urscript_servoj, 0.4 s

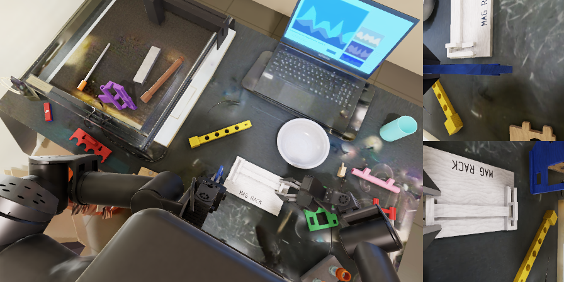R joints -21 -43 54 -77 -8 -5 54, 355 -145 29, -5 71 -71, 100 7 -1, 35. L joints -5 33 -59 -129 -99 -23 -89, 260 55 129, 51 4 -86, -7 100 0, 8. Camera 166 16 899, 24 13 -96, 49 -87 0
servoj([-0.3652, -0.7585, 0.9364, -1.3421, -0.1360, -0.0790, 0.9483]) # right
rq_move(171) # right
servoj([-0.0911, 0.5807, -1.0300, -2.2561, -1.7291, -0.3935, -1.5571]) # left
rq_move(235) # left

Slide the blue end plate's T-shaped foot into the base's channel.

rq_move(255) # right
servoj([-0.0806, 0.4612, -1.1078, -2.1405, -1.8250, -0.3777, -1.5422]) # left
rq_move(255) # left
